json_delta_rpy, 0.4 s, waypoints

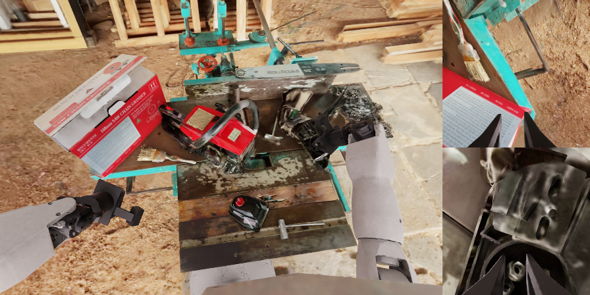R 546 -377 26, 37 30 -88, 55 -83 -4, 20. L 390 327 154, 46 -9 -88, -76 48 -44, 21. Base. Head -8 61. Camera 168 54 788, 47 -6 -88, -13 -99 0

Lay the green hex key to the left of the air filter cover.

{"right": {"position": {"x": -11.6, "y": -2.1, "z": 38.4}, "rotation": {"roll": 1.2, "pitch": -0.1, "yaw": 0.5}}, "left": {"position": {"x": 0.0, "y": 0.2, "z": -0.1}, "grip": 0.25}, "head": {"pan": 0.0, "tilt": 0.1}}
